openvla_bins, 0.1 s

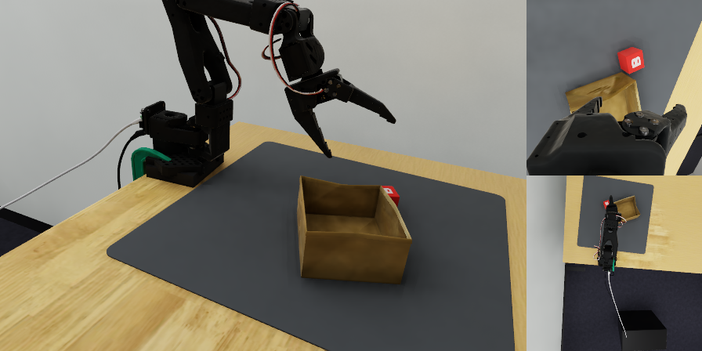R 94 -38 498, 34 91 22, 90 -25 -35, 74. Camera 275, 5 -90 -44

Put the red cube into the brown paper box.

134 130 129 132 117 135 123
